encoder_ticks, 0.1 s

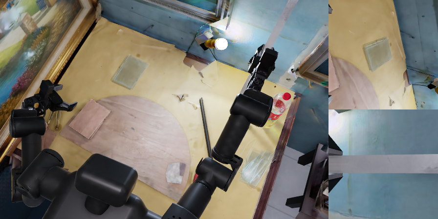R joints -59 -11 0 -77 -8 54 3, 771 -300 445, 98 1 -21, 1 -100 -1, 28. L joints 16 18 41 -133 -8 53 -69, 363 420 198, 75 -33 -57, -41 -91 -1, 107. Camera 32 -194 1420, 33 15 -93, 41 -91 0
1371,1926,2048,1173,1951,2662,2087,28,2230,2254,2513,538,1961,2651,1262,107

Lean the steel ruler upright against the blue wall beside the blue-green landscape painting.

1377,1926,2050,1179,1952,2656,2087,0,2230,2254,2513,538,1961,2651,1262,107
